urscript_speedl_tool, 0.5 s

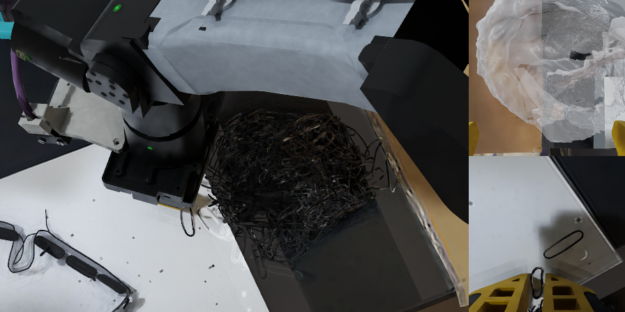R -50 874 352, 0 100 0, 30 0 96, 8. L -452 580 176, -19 87 46, 92 0 39, 93. Camera 889, 0 92 39, 100 0 0

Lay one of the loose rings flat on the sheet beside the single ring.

speedl(in_tool([-0.001, -0.002, -0.042, 0.01, -0.01, 0.01]), a=5) # right
rq_move(247) # right
speedl(in_tool([0.000, 0.000, 0.000, 0.00, 0.00, 0.00]), a=5) # left
rq_move(0) # left
